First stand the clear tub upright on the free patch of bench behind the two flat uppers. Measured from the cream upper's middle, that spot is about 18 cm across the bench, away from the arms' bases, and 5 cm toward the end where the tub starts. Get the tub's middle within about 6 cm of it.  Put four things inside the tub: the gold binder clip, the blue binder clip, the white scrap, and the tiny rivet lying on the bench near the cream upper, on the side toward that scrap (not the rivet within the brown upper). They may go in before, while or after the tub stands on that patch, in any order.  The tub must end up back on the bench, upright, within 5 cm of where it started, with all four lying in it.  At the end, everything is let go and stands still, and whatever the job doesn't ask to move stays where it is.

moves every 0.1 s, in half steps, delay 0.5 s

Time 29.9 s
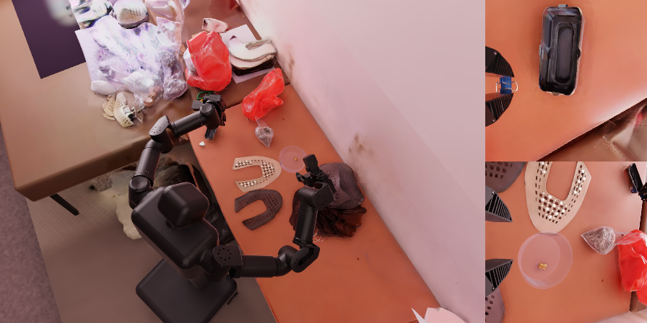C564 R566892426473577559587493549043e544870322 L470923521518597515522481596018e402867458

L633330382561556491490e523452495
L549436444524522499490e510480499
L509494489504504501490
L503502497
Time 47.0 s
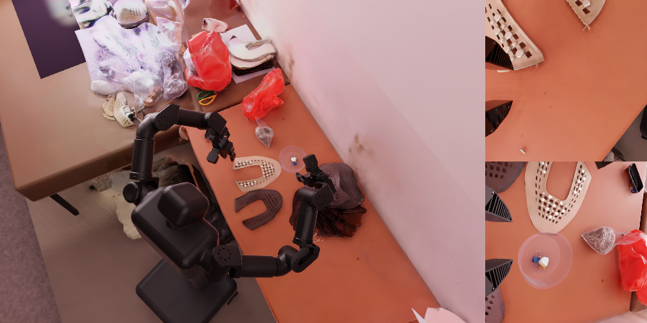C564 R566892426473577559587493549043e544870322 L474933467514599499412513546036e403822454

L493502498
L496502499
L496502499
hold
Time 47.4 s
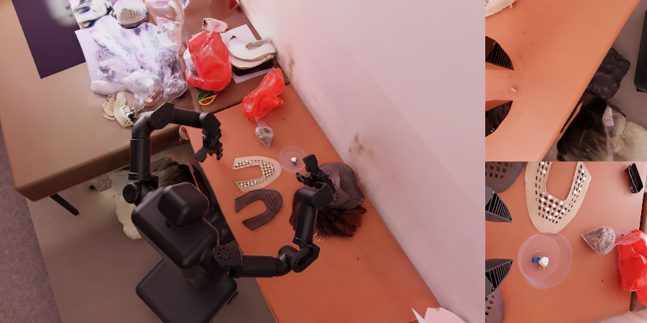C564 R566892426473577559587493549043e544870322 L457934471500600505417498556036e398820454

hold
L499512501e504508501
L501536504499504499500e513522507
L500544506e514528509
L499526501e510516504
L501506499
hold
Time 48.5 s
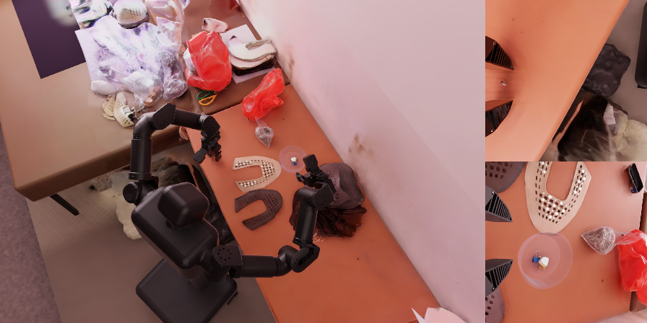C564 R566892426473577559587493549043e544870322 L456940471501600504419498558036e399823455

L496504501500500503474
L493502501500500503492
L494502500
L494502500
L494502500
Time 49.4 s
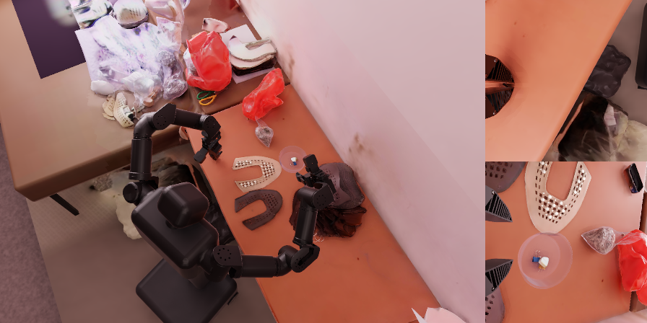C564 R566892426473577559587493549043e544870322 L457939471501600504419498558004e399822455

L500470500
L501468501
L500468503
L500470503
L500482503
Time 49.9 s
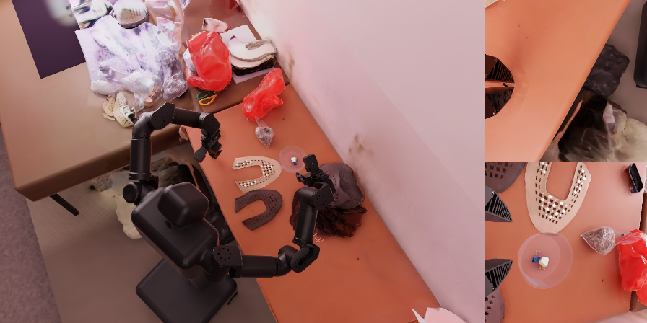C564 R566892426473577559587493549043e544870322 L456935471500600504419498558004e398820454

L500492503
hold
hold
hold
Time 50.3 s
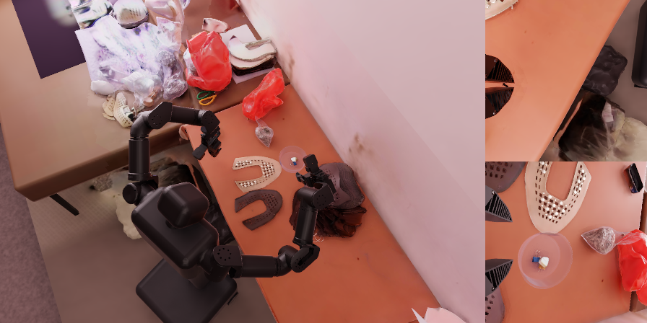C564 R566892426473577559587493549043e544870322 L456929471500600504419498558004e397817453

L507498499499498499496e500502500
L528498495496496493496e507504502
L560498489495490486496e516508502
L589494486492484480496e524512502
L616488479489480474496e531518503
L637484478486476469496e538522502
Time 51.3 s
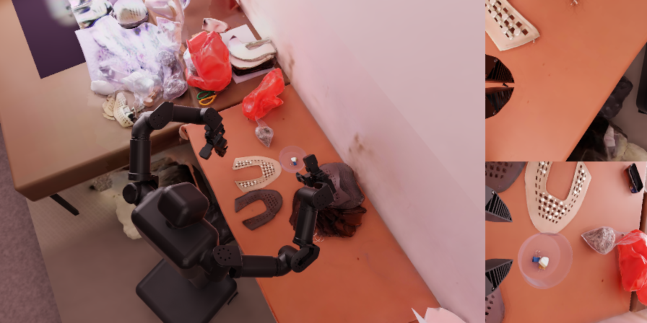C564 R566892426473577559587493549043e544870322 L470926469512599499414511549004e400818453

L670452488468454461496e554546495
L660450495464450463496e554550492
L644458505459448467496e554554489
L629468512457446470496e553556485
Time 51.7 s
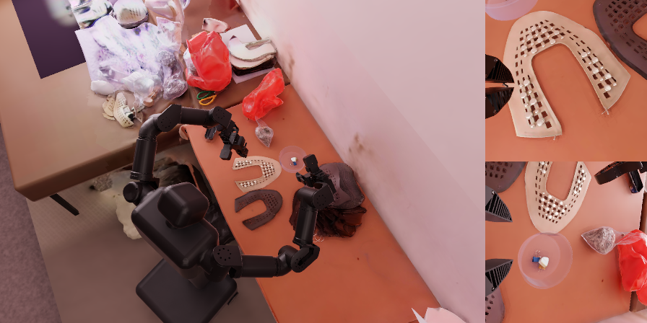C564 R566892426473577559587493549043e544870322 L503920464539592492412540525004e408824453

L607482518454444475496e548558484
L586500520451444481496e546558481
L568518518448446487496e543558478
L549538513446448494496e540558475
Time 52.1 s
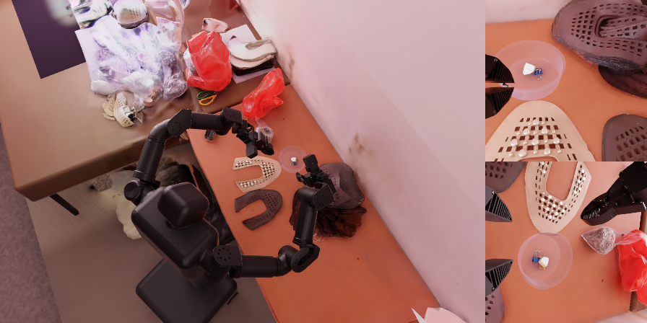C564 R566892426473577559587493549043e544870322 L537909463566574490425564481004e419833452

L532552508445450498496e534556475
L520564495446456502496e531554475
L509574486449460505496e527550473
L502574476452466508496e523544475
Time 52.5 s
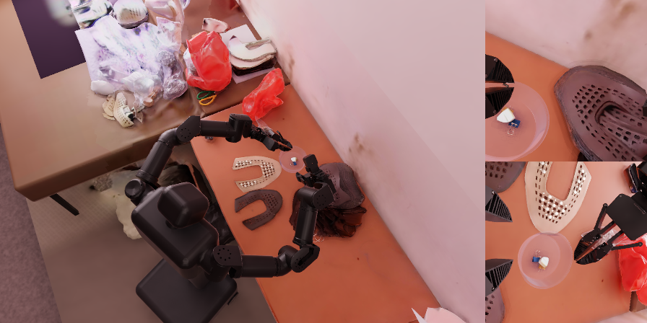C564 R566892426473577559587493549043e544870322 L558905468580559498455559433004e428844448

L495572469456472509496e520538478
L495560466463476508496e514532480
L493552467470482507496e512526483
L498538472477488505496e509520486
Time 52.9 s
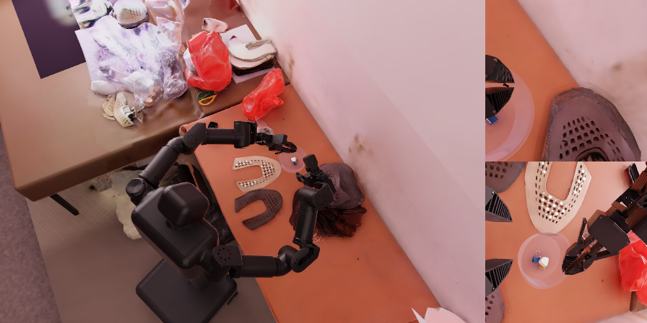C564 R566892426473577559587493549043e544870322 L564916470581559503485526405004e435854444

L496524484487494504496e507512490
L500508492494498503496e504506496
L500504497
L503500494
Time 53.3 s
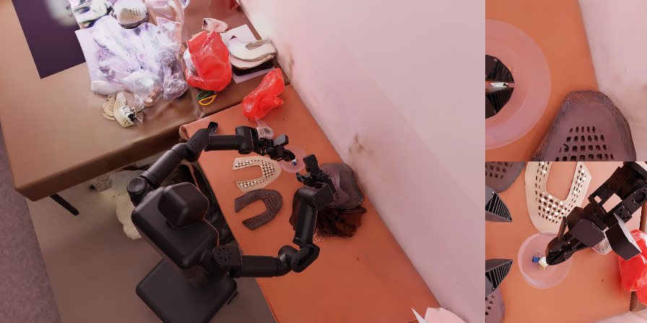C564 R566892426473577559587493549043e544870322 L563929465577564501504497400004e439861440

L500502494
L500502497
L500502497
hold
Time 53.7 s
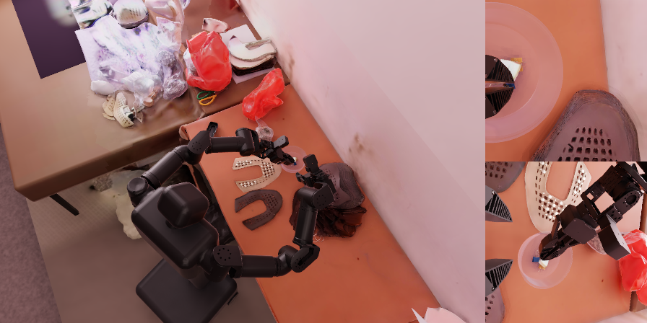C564 R566892426473577559587493549043e544870322 L562933462575566499508489401004e440864438

L500502497
L500502497
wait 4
L500500500500500500520
L500500500500500500520
L500500500500500500517
L500500500500500500507
hold
hold
hold
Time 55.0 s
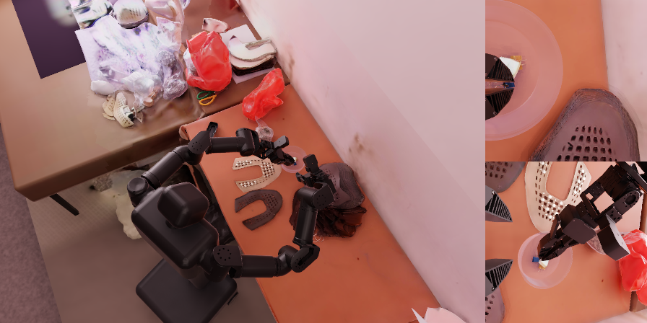C564 R566892426473577559587493549043e544870322 L562933462575566498508489401012e440864438

L501490501503504497500e494496506
L504468504514514495500e490482515
L503438509530532490500e481460527
L490420504541548491500e471440536
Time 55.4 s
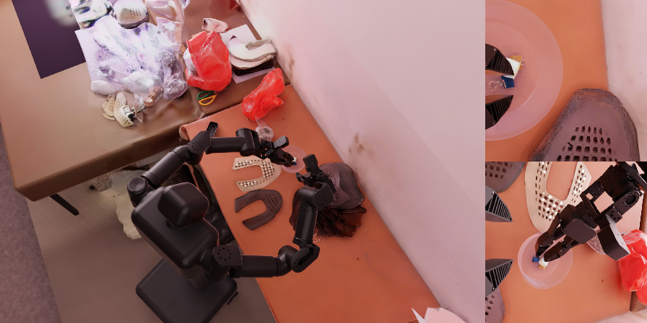C564 R566892426473577559587493549043e544870322 L562933462575566498508489401023e440863438

L465426495547560496500e461424541
L429446485548570506500e450412540
L383476483548576518500e440406539
L333504486541576530500e427402534
L285528491533574540500e420404527
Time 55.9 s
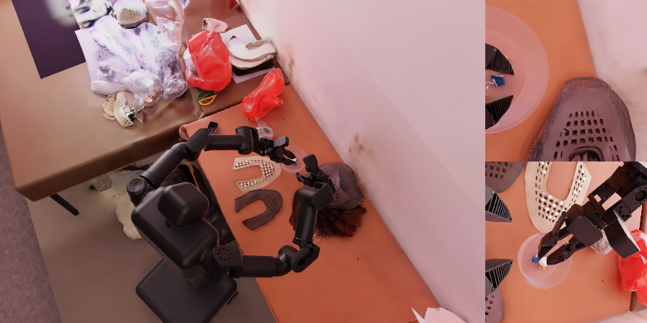C564 R566892426473577559587493549043e544870322 L563925461577563495491503400023e437858441

L255534498526568547500e415410519
L240532502516558551500e416420512
L253520498508548548500e422432503
L282510497502538542500e432448499
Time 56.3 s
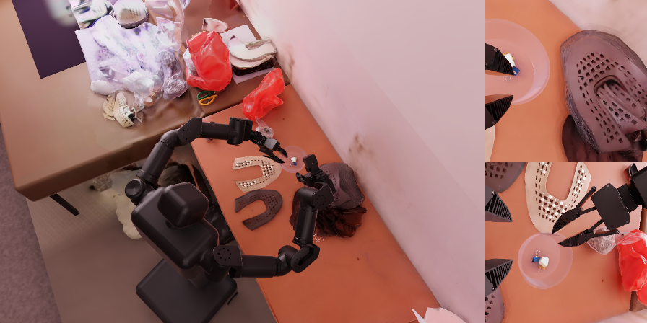C564 R566892426473577559587493549043e544870322 L545917456565573478441530425023e427842449

L332500494497528531500e448464498
L398496496497516517500e466478497
L459498498500506506500e484490498
L490498498
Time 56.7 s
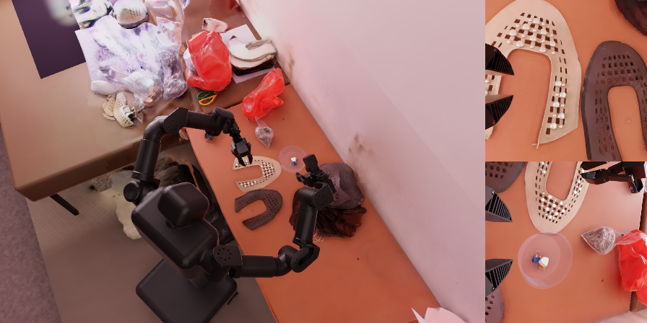C564 R566892426473577559587493549043e544870322 L495924454522593469406511467023e411825453

hold
hold
hold
R494510508499498499500e498500507
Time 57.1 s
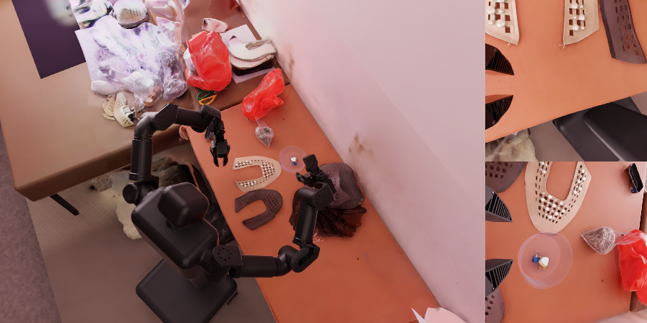C564 R566892426473577559587493549043e544870322 L466925453498594467401493485023e402818453

R481534529496494499500e495498524
R465564553490488498500e491496545
R452590566485486496500e486492563
R448602570482486490500e482488570
R451604564483484486500e479484573
R464596555483484483500e476482568
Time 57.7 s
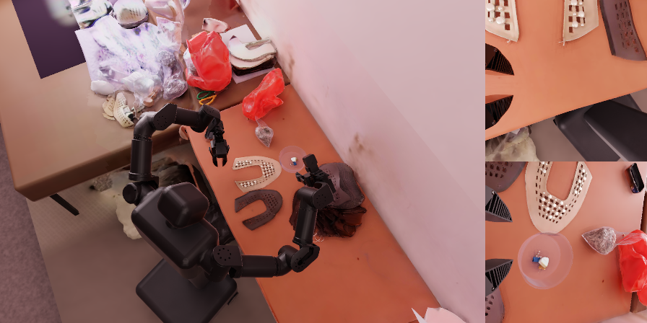C564 R565893428473577558587493550043e544870323 L465925453498594467401493485023e401818453

R481580541485488481500e477482562
R491558528489492483500e481484546
R498534516493496487500e488488525
R503512506497498494500e496494510
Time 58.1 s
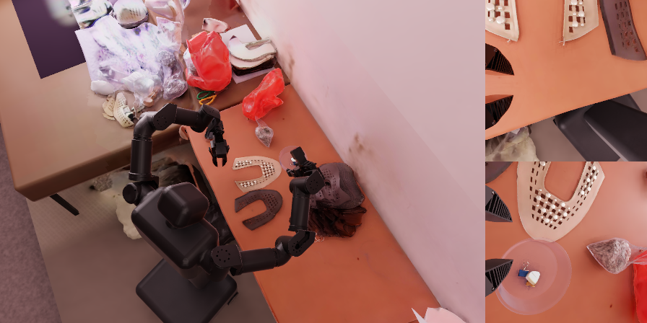C564 R556911441472584547581494559043e541868335 L465925453498594467401493485023e401818453

hold
hold
hold
hold
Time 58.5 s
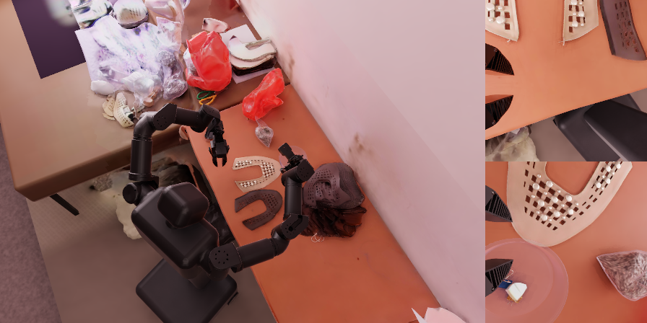C564 R551926449479590537575491565043e537866346 L465925453498594467401493485023e401818453

R494516508e494508508
R487548521e478524524
R486560522e476530527
R491536508e487518513
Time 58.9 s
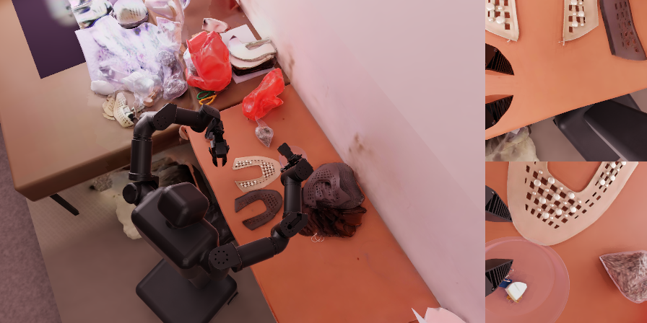C564 R552927449480591537575490566043e536865348 L465925453498594467401493485023e401818453

R501508501
hold
hold
hold
hold
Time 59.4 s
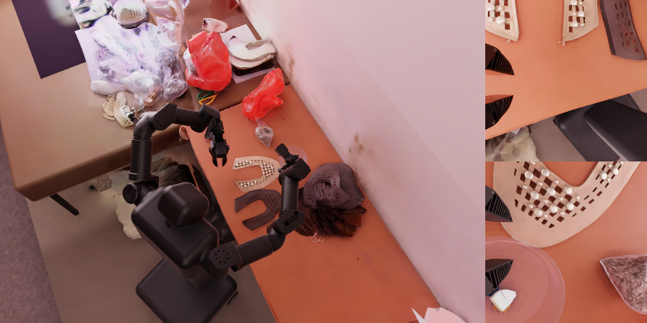C564 R550935453480591536574490566043e533868351 L465925453498594467401493485023e401818453

R500500500500502500495
R500500500500502500495
R500500500500500500491
R500500500500500500491
R500500500500500500491
R500500500500500500491
R500500500500500500491
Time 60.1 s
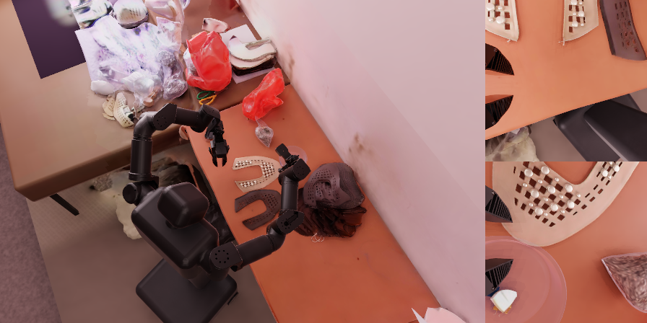C564 R550935453480591537575490566041e533869351 L465925453498594467401493485023e401818453

R500500500500500500491
R500500500500500500491
R500500500500500500491
R500500500500500500491
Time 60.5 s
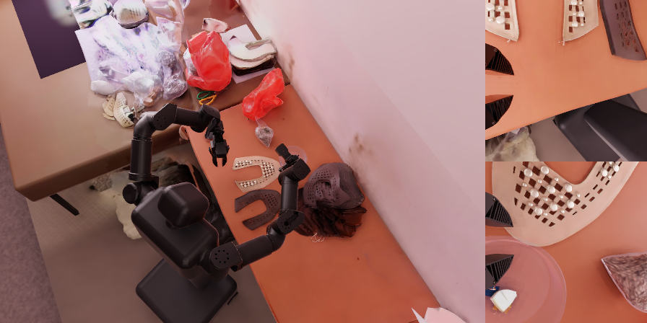C564 R550935453480591537575490566030e533869351 L465925453498594467401493485023e401818453

R500500500500500500491
R500500500500500500493
R500500500500500500494
R500500500500500500495
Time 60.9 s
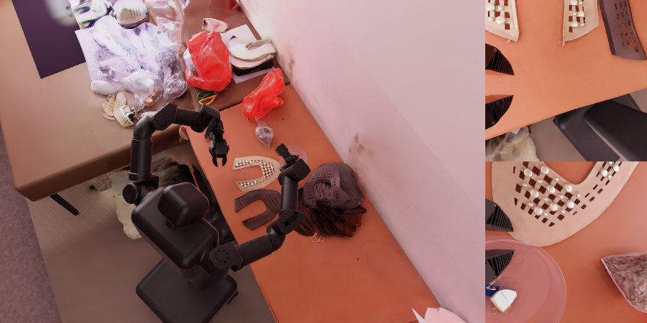C564 R550935453480591537575490566019e533869351 L465925453498594467401493485023e401818453

R500500500500500500495
R500500500500500500495
R500500500500500500495
R500500500500500500495
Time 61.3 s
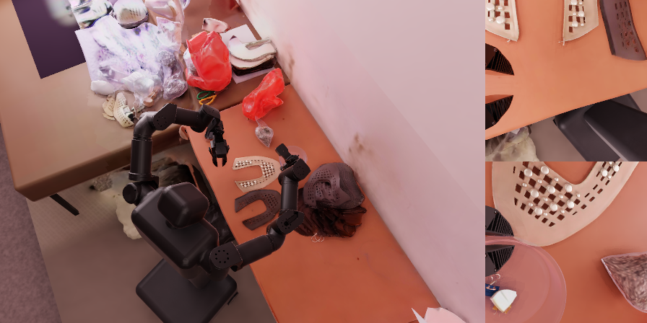C564 R550935453480591537575490566008e533869351 L465925453498594467401493485023e401818453

R500500500500500500506
hold
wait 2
R500492500e501496499
R504472499500496500500e507480499
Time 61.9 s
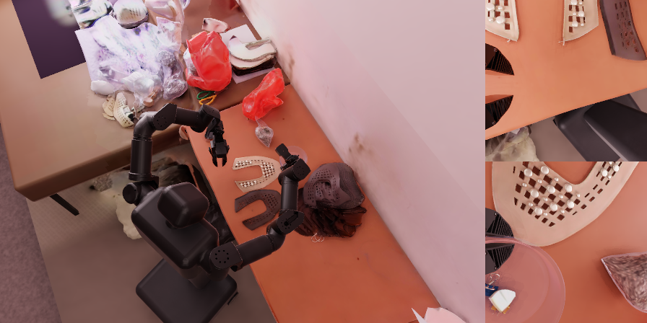C564 R550935453480591537575490566005e533869351 L465925453498594467401493485023e401818453

R510440499500494497500e514458497
R520412497500494494500e517438495
R520390492499492493500e520422492
R523376481499492493500e520408483
R526364469497494494500e517396475
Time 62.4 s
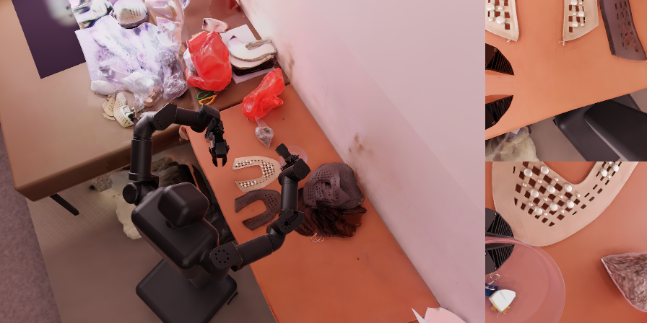C564 R550934453480591537574490566006e533867351 L465925453498594467401493485023e401818453

R529360455496498493500e513390468
R529356444494500494500e508390459
R526358432494502497500e502392451
R524364427497504500500e497396442
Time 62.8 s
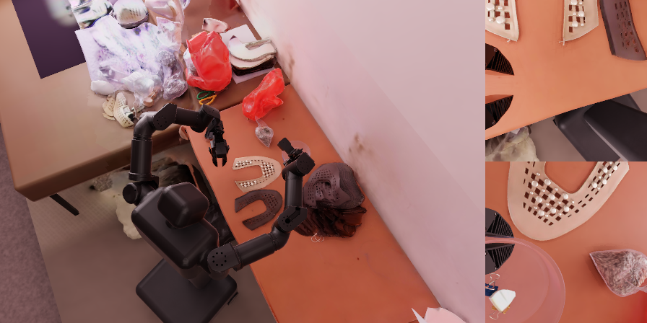C564 R553916451480591535571489570006e536855350 L465925453498594467401493485023e401818453

R517372422497506503500e491404436
R512384421499508504500e487416435
R507396424500508506500e485428436
R504412429501508507500e484442440
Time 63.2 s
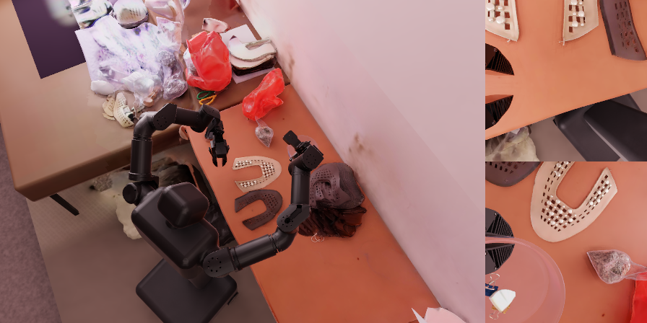C564 R557887441481593532570490571006e539834342 L465925453498594467401493485023e401818453

R501428443503506506500e487456449
R499448456501504504500e489470460
R498470475e493482476
R499490487e497492489
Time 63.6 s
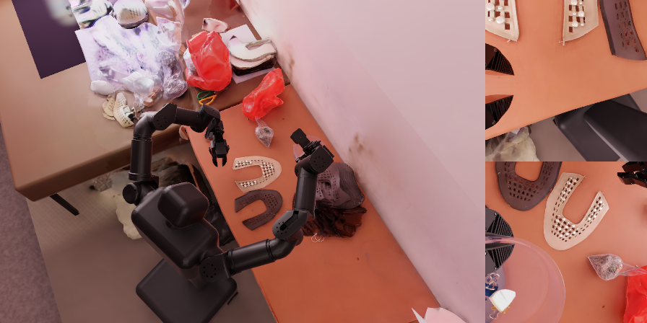C564 R559862426478592531573494568006e537815331 L465925453498594467401493485023e401818453

R499498496
hold
hold
hold
